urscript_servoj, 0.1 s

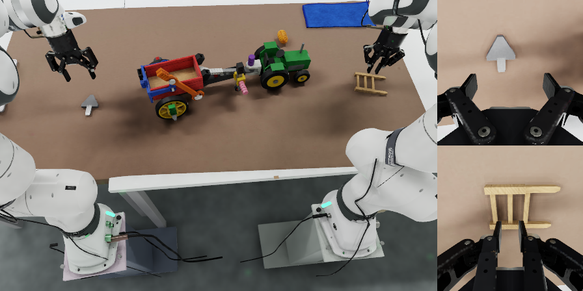R joints -58 4 38 -128 -4 122 -3, 454 -583 74, -18 4 -98, -24 -97 0, 25. L joints -9 -1 7 -126 -4 106 9, 435 439 112, -32 -10 -94, -3 -99 11, 86. Camera -235 17 914, 44 -3 -90, -6 -100 0
servoj([-1.0157, 0.0684, 0.6608, -2.2354, -0.0644, 2.1255, -0.0462]) # right
rq_move(182) # right
servoj([-0.1568, -0.0230, 0.1188, -2.1980, -0.0717, 1.8548, 0.1546]) # left
rq_move(6) # left

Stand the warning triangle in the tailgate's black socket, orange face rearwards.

rq_move(180) # right
servoj([-0.1412, -0.1115, 0.1309, -2.3228, -0.0013, 1.9812, 0.1601]) # left
